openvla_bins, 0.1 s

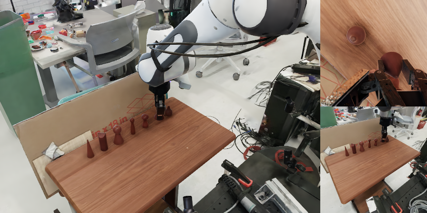R -4 28 1066, -1 79 61, 9 61 -79, 34. Camera 713, 0 -80 -60

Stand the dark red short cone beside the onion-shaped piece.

127 129 132 127 126 127 0
